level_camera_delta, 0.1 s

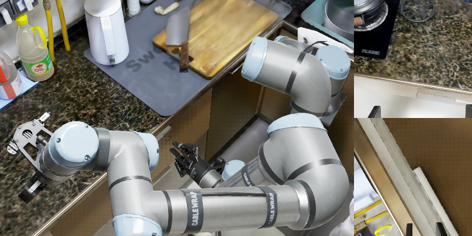R -8 1374 861, -65 7 76, -32 87 -36, 28. L -299 917 496, -42 87 26, 55 1 84, 88. Camera 1337, 0 81 58, 100 0 0

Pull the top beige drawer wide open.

R488515514519494485499
